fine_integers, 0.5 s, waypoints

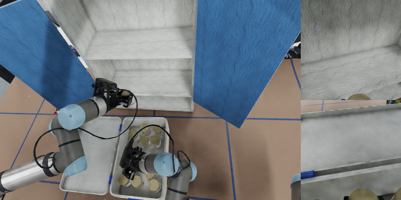R 315 90 82, 12 73 -68, 99 -16 0, 47. L 578 74 270, 70 -30 -64, -39 -92 0, 47. Camera 149 -198 923, 51 20 -84, 10 -98 -18
31485,8981,8203,-18922,-16053,-8265,4731,57838,7401,27036,26482,-5408,12311,4728

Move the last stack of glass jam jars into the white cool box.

31557,8911,10535,-18928,-16058,-8257,5769,57821,7417,27058,26482,-5413,12307,708
